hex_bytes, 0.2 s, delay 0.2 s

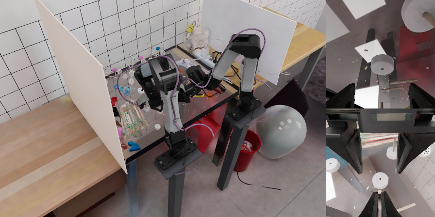R 42 995 1004, -85 49 -18, -20 1 98, 3. L -19 1024 990, 33 94 6, -22 1 98, 55. Camera 1072, 0 73 69, 100 0 0

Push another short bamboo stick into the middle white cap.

7FB7FF7F9800800800FE780F80283C80A7FD7FC5F9
